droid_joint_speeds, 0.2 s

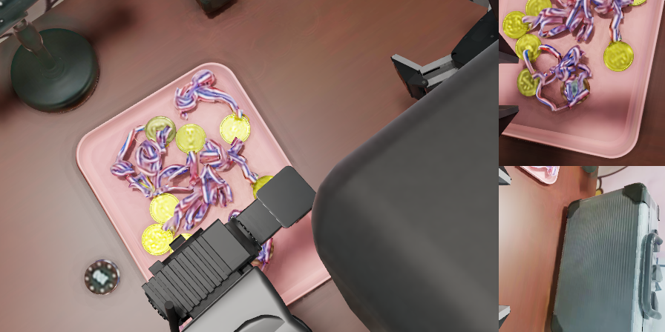R joints 57 -10 -3 -141 -7 28 4, 260 -224 148, 80 15 -58, 17 -99 -1, 107. L joints -13 34 -83 -122 -78 89 -92, 182 116 64, 1 1 -100, -100 -9 -1, 43. Camera 132 101 946, 14 -11 -98, -60 -80 0

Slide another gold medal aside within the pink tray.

[0.00, 0.00, 0.00, 0.00, 0.00, 0.00, 0.00, 0.00, 0.32, -0.06, 0.40, 0.11, -0.39, 0.00, -0.29, 0.60]
